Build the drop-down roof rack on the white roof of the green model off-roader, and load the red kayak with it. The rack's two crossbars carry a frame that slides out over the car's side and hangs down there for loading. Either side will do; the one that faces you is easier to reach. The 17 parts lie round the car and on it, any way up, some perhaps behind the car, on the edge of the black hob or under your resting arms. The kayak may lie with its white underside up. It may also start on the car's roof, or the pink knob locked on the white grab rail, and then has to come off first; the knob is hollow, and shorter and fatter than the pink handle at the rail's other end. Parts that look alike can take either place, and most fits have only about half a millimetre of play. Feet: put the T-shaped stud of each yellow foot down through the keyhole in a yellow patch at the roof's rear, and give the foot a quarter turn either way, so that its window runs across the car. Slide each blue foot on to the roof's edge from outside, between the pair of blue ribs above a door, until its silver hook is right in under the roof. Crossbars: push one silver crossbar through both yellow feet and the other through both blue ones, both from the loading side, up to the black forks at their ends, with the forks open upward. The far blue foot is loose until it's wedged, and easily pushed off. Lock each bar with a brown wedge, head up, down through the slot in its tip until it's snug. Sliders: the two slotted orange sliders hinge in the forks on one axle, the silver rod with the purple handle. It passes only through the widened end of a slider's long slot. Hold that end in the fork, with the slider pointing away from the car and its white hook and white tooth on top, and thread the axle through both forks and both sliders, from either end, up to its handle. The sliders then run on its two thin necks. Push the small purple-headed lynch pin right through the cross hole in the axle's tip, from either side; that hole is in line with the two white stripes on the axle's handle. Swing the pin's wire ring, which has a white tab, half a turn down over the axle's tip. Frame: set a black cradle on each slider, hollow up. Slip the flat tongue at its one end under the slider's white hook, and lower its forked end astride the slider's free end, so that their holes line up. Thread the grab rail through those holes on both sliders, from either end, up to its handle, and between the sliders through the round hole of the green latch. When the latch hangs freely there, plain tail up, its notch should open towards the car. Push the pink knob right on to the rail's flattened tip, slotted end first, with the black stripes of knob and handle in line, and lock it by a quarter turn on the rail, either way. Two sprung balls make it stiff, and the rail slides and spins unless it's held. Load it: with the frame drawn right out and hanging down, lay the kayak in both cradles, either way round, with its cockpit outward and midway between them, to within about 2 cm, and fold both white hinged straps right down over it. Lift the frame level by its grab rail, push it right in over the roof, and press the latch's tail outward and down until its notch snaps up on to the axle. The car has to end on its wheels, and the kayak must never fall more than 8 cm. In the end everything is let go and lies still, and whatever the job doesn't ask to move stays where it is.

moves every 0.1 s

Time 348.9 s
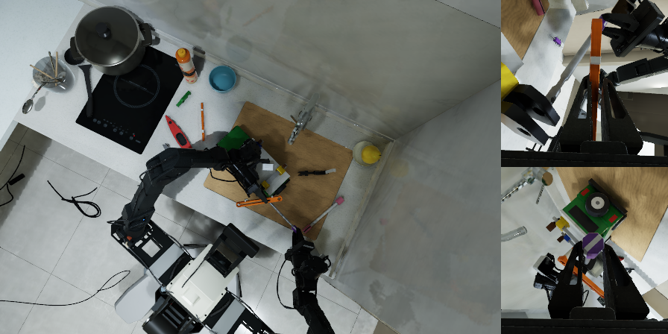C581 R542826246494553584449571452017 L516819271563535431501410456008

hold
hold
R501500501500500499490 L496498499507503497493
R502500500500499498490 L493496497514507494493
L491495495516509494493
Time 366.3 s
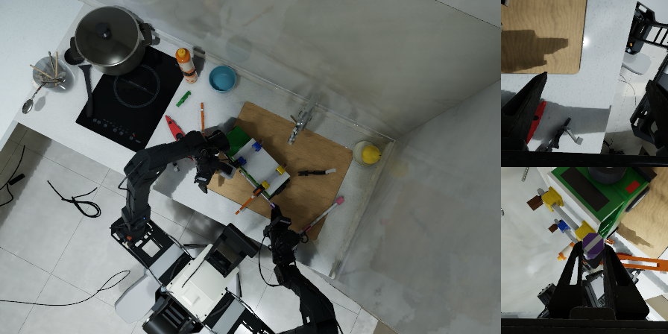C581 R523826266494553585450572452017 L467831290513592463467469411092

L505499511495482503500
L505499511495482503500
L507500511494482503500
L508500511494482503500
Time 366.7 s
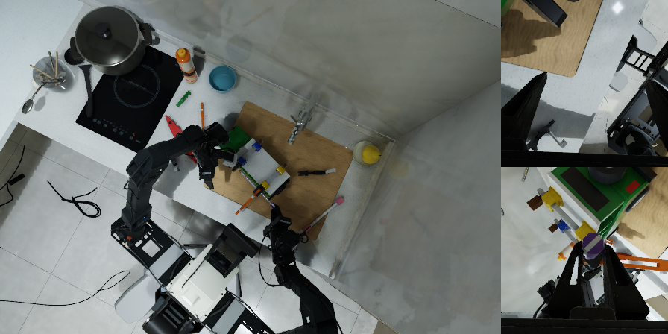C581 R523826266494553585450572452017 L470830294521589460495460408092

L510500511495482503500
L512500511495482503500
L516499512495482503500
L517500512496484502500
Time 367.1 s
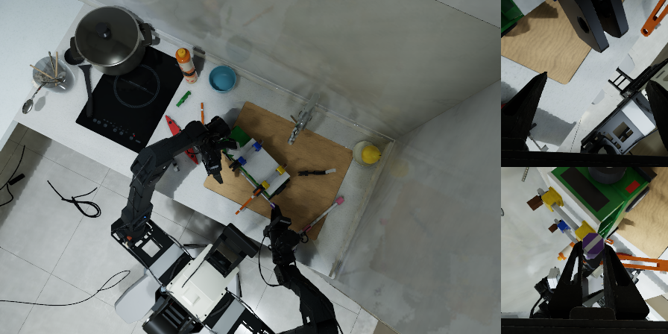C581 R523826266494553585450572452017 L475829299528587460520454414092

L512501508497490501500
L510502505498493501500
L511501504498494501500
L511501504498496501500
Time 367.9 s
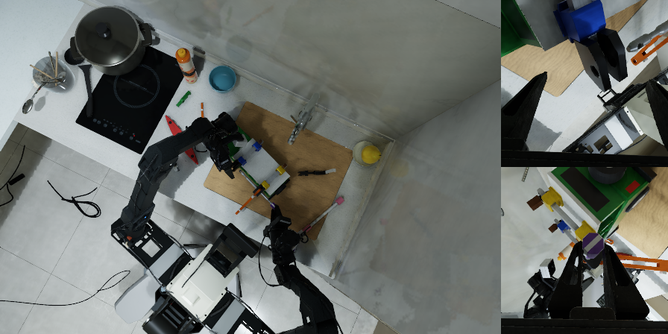C581 R523826266494553585450572452017 L482829302532586461534451420092

L507501501
L503501500
hold
hold
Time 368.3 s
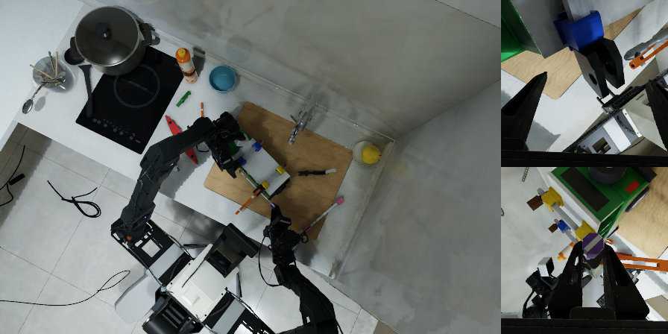C581 R523826266494553585450572452017 L484829302533586461535450420092

hold
R499500502
R497500504500499501490
R495501506
R495502506
R495502506
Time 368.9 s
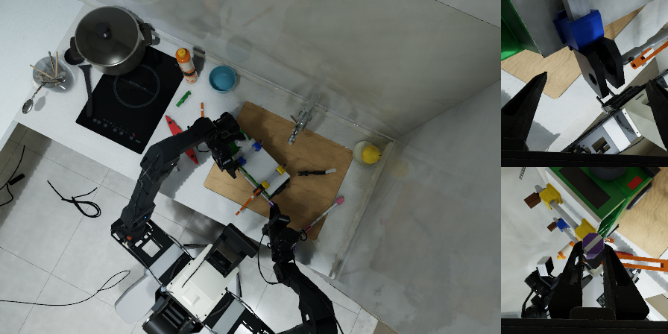C581 R522826267493553585450571451017 L484829302532586460535450421092

R494501506
R496501504
R498501502
hold
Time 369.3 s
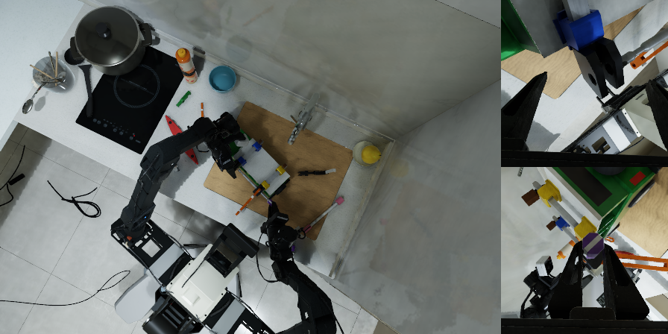C581 R521826269493553585450571451017 L484829302532586460535450421092

hold
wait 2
R502500499501500499490 L493493496503505501460
R504500498501499497490 L485486492506511502460
R503498499 L483485494507516501460
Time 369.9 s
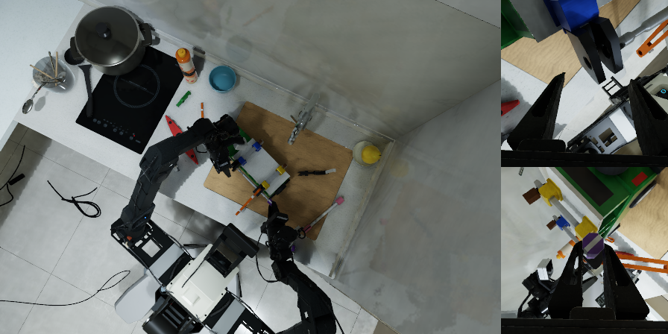C581 R521826269493552585451573452017 L480827300525589461528455415052

R503498499 L485487499508517501473
R502498499 L486493502508516502486
R502498499 L487495503507516502500
R502498499 L487497505507516502500
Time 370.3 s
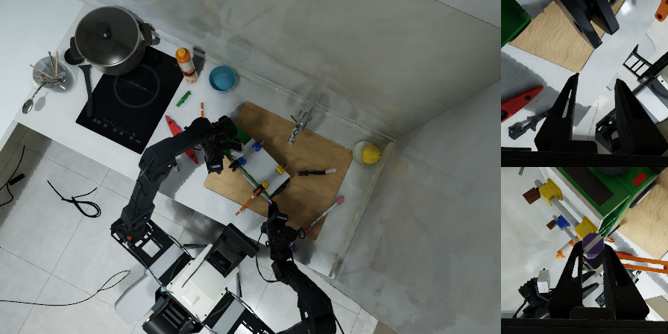C581 R521826269493552585452573452017 L473824301514593467508466406032

R502498499 L489499506508516502500
R502499499 L489502506507516503500
L489502507507517503500
L490503509508516503500
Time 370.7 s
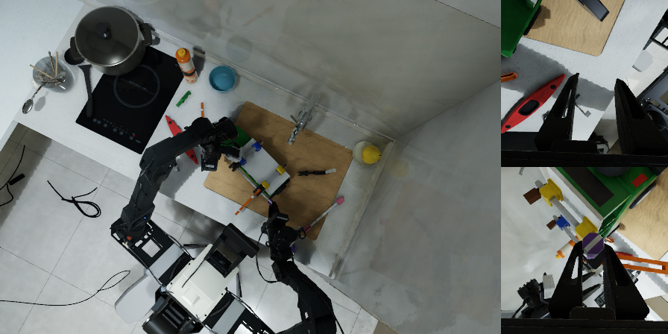C581 R521826269493552585452573451017 L469825303504597475488475404032

L491503509508516502500
L490504509507516502500
L490505510507516503500
L490505512508516502500
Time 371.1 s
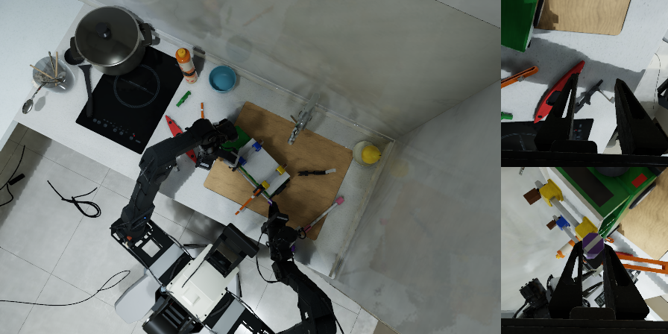C581 R521826269493552585452573451017 L465827307493599485467484407032

L490506513508516502500
L490506513508515502500
L491506514508515502500
L491507515508516502500
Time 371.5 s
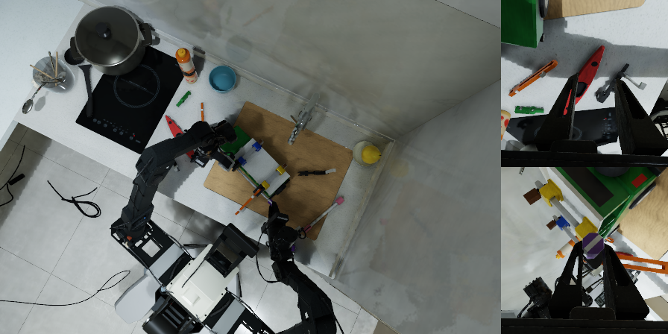C581 R521826269493552585452573451017 L461831313487599500442493419032

L490507515508516503500
L490508515509515503500
L491509516508515502500
L491509516508515502500
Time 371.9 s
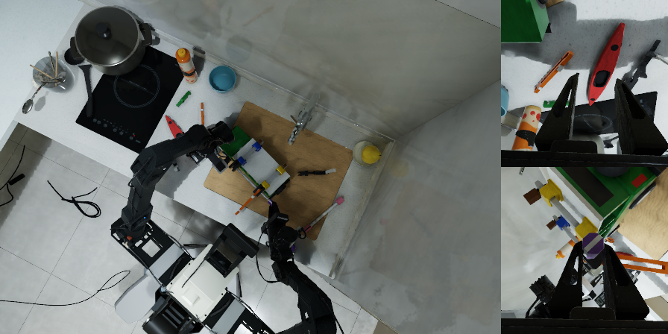C581 R521826269493552585452573451017 L457835319485598515425498434032

L491510518509515502500
L492511518508516502500
L491511519508515502500
L492512520509515502500
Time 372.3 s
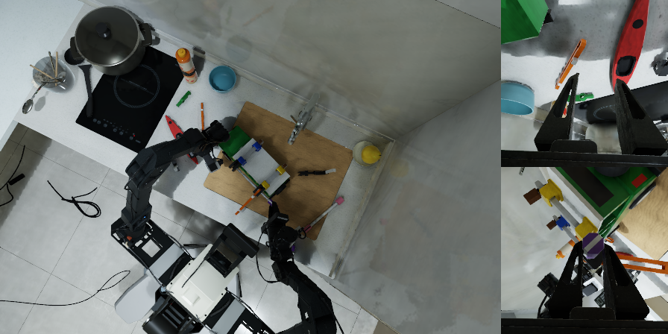C581 R521826269493552585452573451017 L455839326486595527412501452032

L492514520509515503500
L493516521508515503500
L494519522507515502500
L495519522507512502500
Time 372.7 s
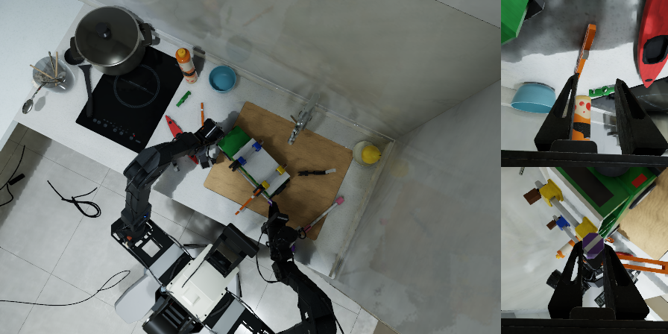C581 R521826269493552585452573451017 L453846334491591541403502475032

L495517519506509502500
L497515516504508502500
L497512512503506501500
L499510510502504501500
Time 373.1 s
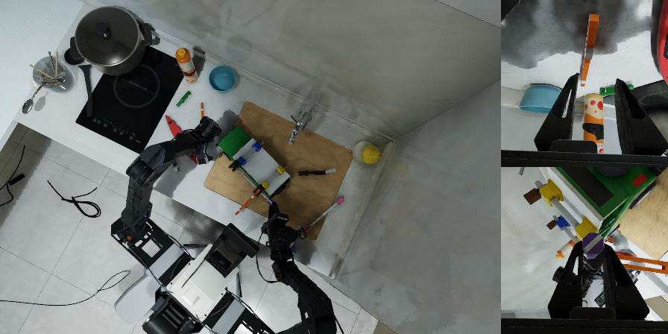C581 R521826269493552585452573451017 L452851341494587548401501488032

L499508508
L500507507501502500500
L500506507
L500506507501502500500
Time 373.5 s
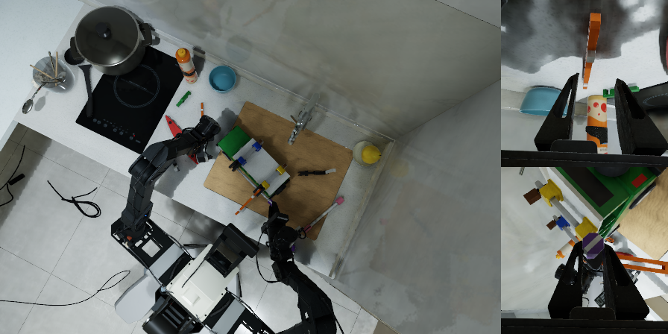C581 R521826269493552585452573451017 L453854344496587549400500490032

L500506507501502501500
L500506506501502501500
L500504504
L499501502
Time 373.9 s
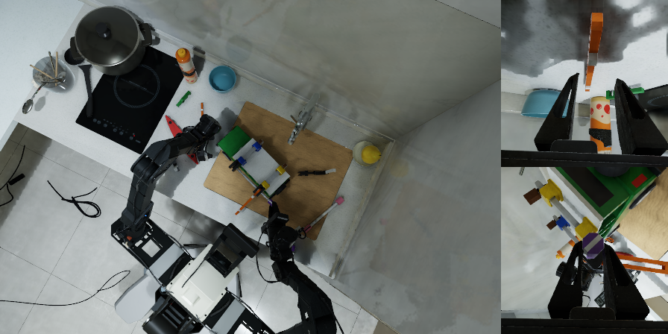C581 R521826269493552585452573451017 L453855345496587550400500492032

hold
hold
hold
hold
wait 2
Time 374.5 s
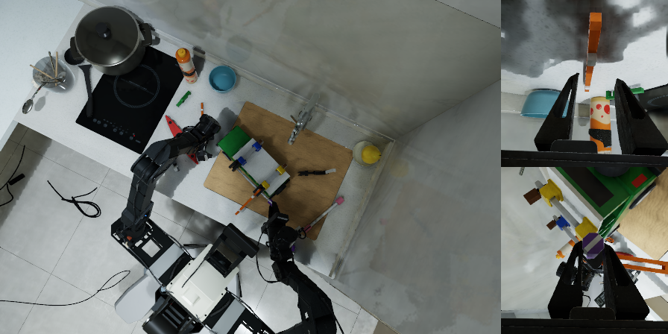C581 R521826269493552585452573451017 L453855345496586550400499492032

hold
L501507504500500500493
L501513506500501500493
L500516506
L499515505
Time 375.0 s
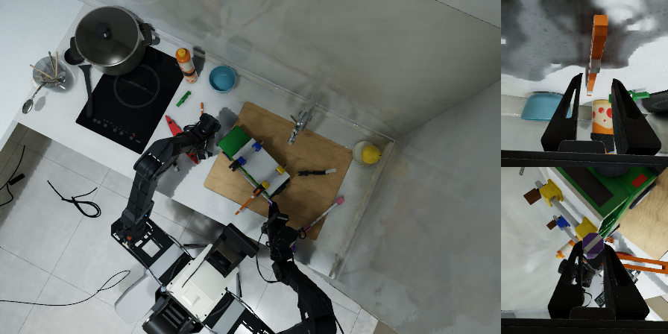C581 R521826269493552585452573451017 L453858347497586551400500493025

L499512504
L500510504
L500509504
L500506503
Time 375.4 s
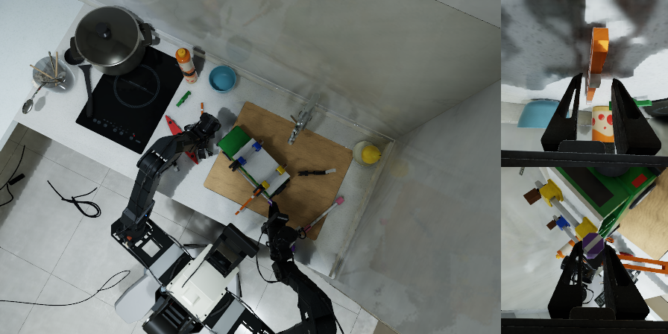C581 R521826269493552585452573451017 L453862349496586550400500493025

L500505503
L501506504
L501505504
L500504502501500500474
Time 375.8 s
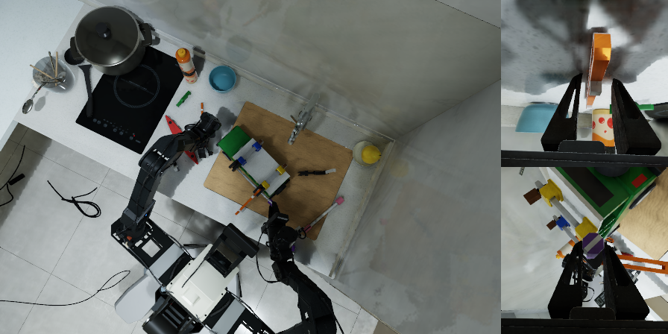C581 R521826269493552585452573451017 L453864350496586550400500493018

L500501501501500499474
L500501500500500500490
L500501499499500500493
L500501499500500500493
L500501500500500500493
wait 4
L500489498
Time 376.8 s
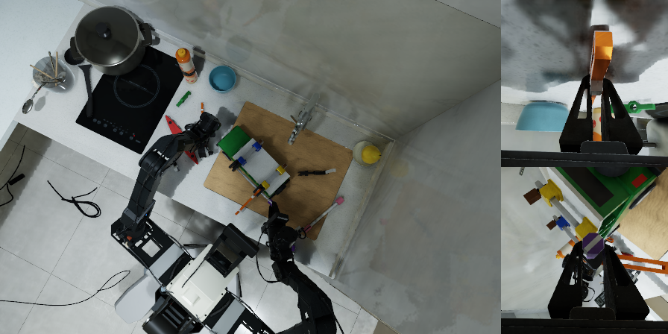C581 R521826269493552585452573451017 L453864350497586551400500493008

L500478496
L497467495499492498493
L497459497501485495493
L499463495501484494493
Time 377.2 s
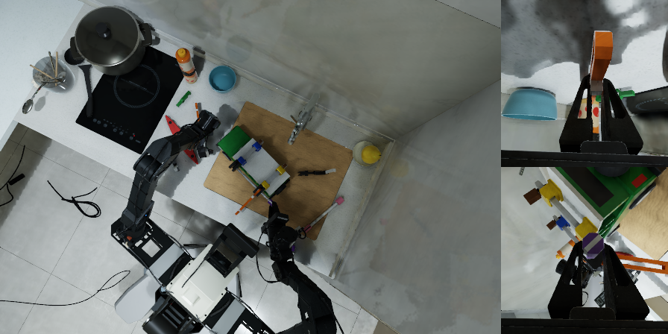C581 R521826269493552585452573451017 L451856348492588547402501482008

L502472491500483494493
L504479488500483494493
L506482487499483494493
L506485486499483494493
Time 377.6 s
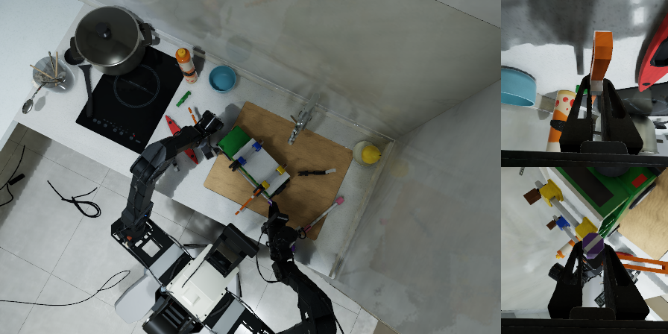C581 R521826269493552585452573451017 L451848342486590542412508453008

L507486486499483495493
L507487484498483495493
L508488485499483495493
L507489484499483495493
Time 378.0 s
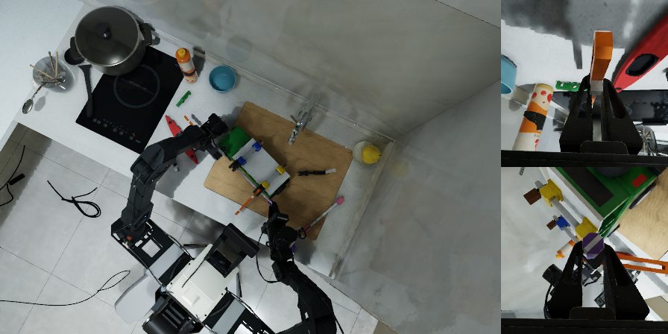C581 R521826269493552585452573451017 L453844336482592536428513431008

L508490483498483495493
L507491482498483495493
L508492482498484495493
L507492481498484495493
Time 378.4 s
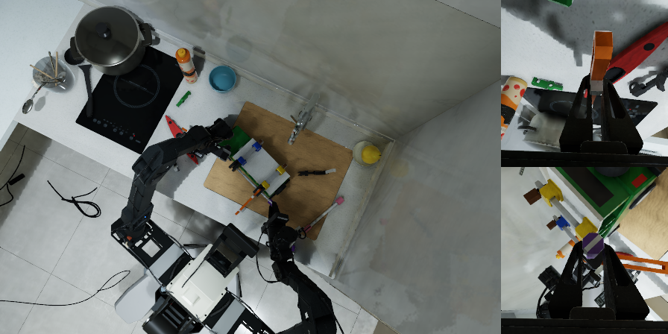C581 R521826269493552585452573451017 L455841328480594528450515415008

L507492482498483494493
L507492481498483494493
L507492481498483495493
L507492481498483495493
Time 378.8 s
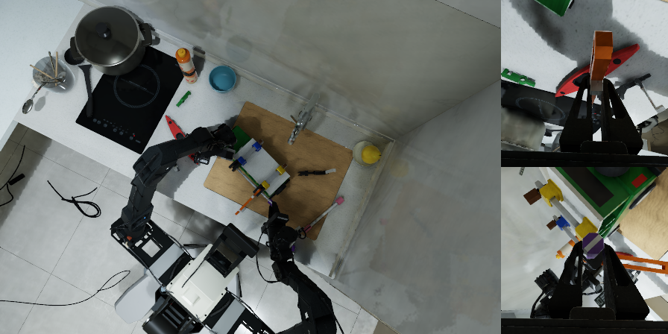C581 R521826269493552585452573451017 L457839322480596521472515405008

L507492481498483495493
L506492480498483495493
L506493480498483494493
L506494480498483494493
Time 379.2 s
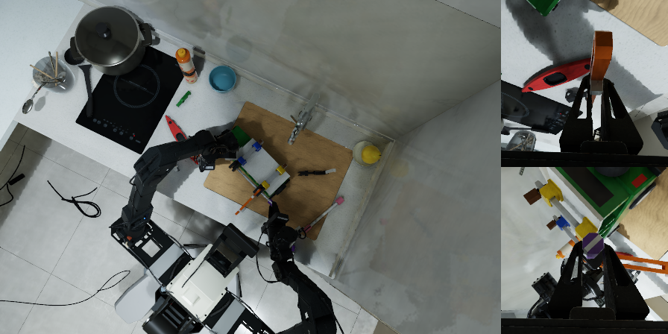C581 R521826269493552585452573451017 L460838313483598512503513401008

L505493480498483495493
L505493479498484495493
L506494480498483494493
L506495479498483494493
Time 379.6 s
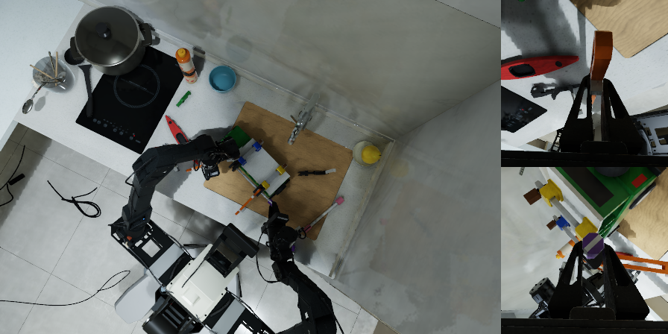C581 R521826269493552585452573451017 L463837305487599505530509405008

L506495480498483494493
L506496479498483493493
L507497479498483493493
L508499478498483494493
